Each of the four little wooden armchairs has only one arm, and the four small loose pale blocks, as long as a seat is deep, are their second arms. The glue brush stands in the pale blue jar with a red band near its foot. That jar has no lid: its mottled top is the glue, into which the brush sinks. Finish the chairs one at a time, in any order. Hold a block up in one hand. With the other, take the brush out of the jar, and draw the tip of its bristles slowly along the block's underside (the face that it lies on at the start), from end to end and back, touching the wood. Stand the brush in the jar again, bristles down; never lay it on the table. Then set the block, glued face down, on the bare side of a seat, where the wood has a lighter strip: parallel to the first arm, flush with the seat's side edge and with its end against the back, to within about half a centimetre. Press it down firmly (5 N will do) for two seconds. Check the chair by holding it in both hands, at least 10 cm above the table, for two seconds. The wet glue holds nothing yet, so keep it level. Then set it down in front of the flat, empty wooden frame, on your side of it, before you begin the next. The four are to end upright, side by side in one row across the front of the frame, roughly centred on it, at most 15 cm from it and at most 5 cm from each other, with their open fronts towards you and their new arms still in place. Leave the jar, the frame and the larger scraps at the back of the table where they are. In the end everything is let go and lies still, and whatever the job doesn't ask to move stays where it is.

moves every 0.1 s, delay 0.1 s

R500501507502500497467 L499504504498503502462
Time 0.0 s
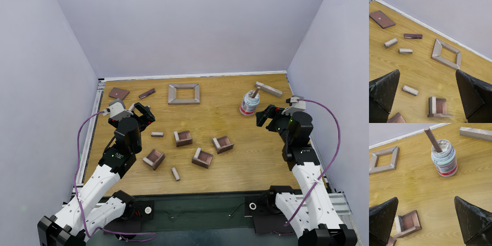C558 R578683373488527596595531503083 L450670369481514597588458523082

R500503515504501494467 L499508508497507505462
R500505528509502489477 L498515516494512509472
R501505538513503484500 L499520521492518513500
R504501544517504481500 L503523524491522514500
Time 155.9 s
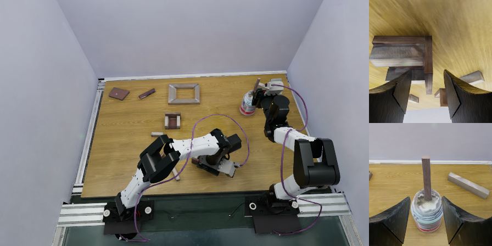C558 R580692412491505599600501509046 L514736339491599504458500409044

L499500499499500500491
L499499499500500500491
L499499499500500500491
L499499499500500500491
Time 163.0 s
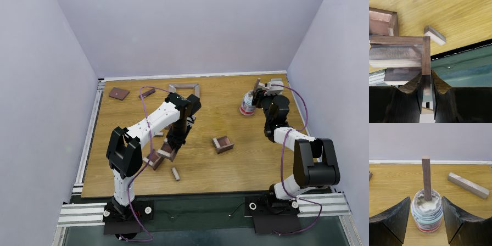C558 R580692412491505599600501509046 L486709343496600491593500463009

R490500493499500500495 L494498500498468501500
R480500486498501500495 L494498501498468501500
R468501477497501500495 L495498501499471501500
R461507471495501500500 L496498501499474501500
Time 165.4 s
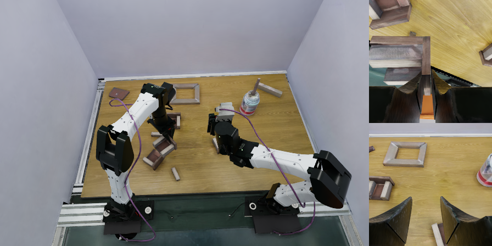C558 R527690374489518598599504511041 L479707355505599489576503565009

R474515475493507495500 L499493513502481499500
R480515478494505495500 L499494511502485499500
R484516479494507494500 L498494512502483499500
R484517478495507493500 L498494513502482499500
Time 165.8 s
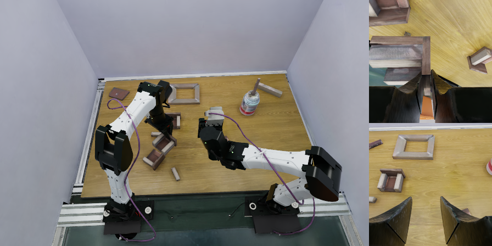C558 R517690367489523597599505510041 L478706358506599491565503576009

R480514477495507493500 L497494514502481499500
R474516472495505493500 L496494517502479499500
R477516473495506492500 L495494518502477499500
R483515478496507492500 L496494517502479499500
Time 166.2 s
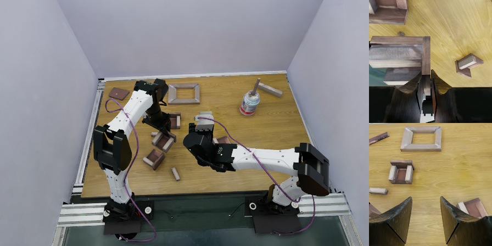C558 R507690361490527596599506508041 L476705362507599492551503586009

R482517480497507491500 L496496517502479499500
R480518482497506491500 L496497518502479499500
R479517484498506490500 L496498518502479499500
R477517488499505490500 L495498519502480499500
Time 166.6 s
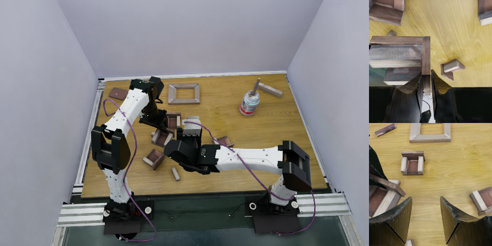C558 R496692355492532595600507506041 L473704365508599494534503594009

R481516493501505490500 L496498519502481499500
R485515497502505490500 L497499518502484499500
R489513498502504490500 L498500516502486499500
R492511497503503491500 L499502514501488499500
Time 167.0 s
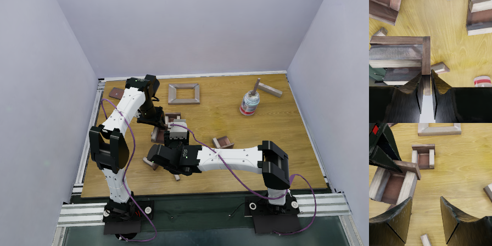C558 R485695353493534594600507505041 L471703369509600496518503598009

R499509497503503491500 L500503511501491499500
R500509497503503491500 L500503511501492499500
R500508498504503491500 L500503511501492499500
R499509499504503491500 L500503512501492499500
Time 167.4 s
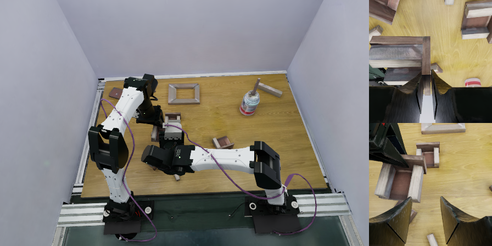C558 R481695353494535593600507504041 L469703370509599496510503599009

R500510498504502490500 L500503513501492499500
R500510498504502490500 L500503513502492499500
R500509498504502490500 L500504513501492500500
R501508498504502491500 L500505511501493500500
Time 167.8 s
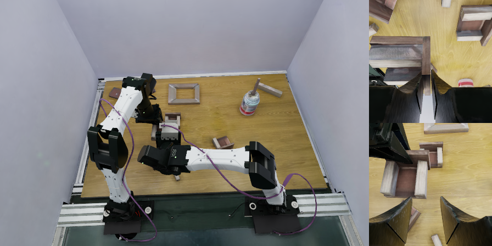C558 R478696353494535594600507504041 L468702372510600497503502600009

R504508498503502490500 L501505509501495500500
R507508497503502490500 L501506508501497500500
R508507497503502491500 L501506508
R508508497504502491500 L501506507
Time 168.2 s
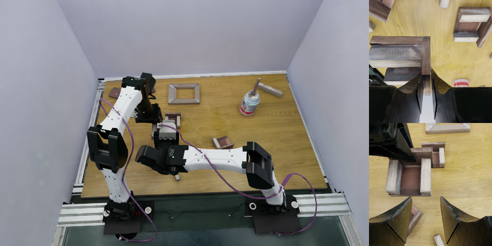C558 R477696353494535594600507504041 L468702372510600498500502600009

R508509497504502491500 L501506507
R508509497504502491500 L501506507
R508509498504502491500 L501506507
R508509498504502491500 L501506507
R508509498504502491500 L501506507
R508509498504502491500 L501506506
R508509498504502491500 L501506504
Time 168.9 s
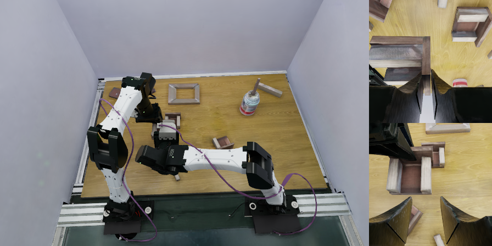C558 R477696353494535594600506504041 L468702373510599499499501600009

R508509498503502491500 L501504502
R507508498502502493500 L500503501
R506505499501501495500 L500503500
R505501500 L500503500
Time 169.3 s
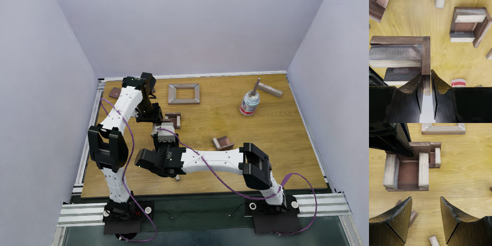C558 R478698352497533595600501503041 L468703374510599499499501600009

R504499500 L500503500
R503499500 L500503500
R503499500 L500503500
R503499500 L500503500
R503499500 L500502500
R503499500
